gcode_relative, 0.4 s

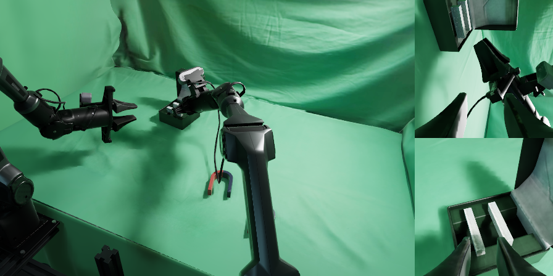R 514 138 85, 38 77 -52, 90 -44 -1, 21. L 347 220 130, 87 -43 -23, 21 -10 97, 30. Camera -304 -330 655, 72 35 -60, 44 -90 1

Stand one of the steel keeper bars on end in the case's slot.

T1 G91 G1 X0.2 Y24.5 Z-22.4 A4.3 B-2.5 C3.2 S22.0
T2 G91 G1 X0.0 Y0.0 Z0.0 A0.2 B-0.1 C0.0 S30.0
